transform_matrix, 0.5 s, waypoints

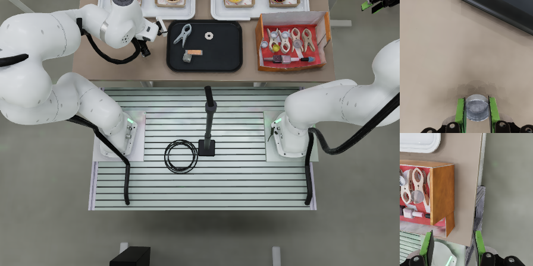R 366 -620 235, 0 38 -93, 3 -93 -38, 51. L 296 267 29, 0 0 -100, -88 -48 0, 30. Camera -315 8 1108, 22 1 -98, 1 -100 -1
right matrix: 1.000 0.030 0.004 0.366 0.026 -0.926 0.376 -0.620 0.015 -0.376 -0.926 0.235; gripper: 0.051
left matrix: 0.483 -0.876 0.001 0.296 -0.876 -0.483 0.000 0.267 0.000 -0.001 -1.000 0.029; gripper: 0.030

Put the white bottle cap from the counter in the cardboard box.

left matrix: 0.483 -0.876 -0.003 0.296 -0.876 -0.483 0.004 0.245 -0.005 0.001 -1.000 0.134; gripper: 0.000
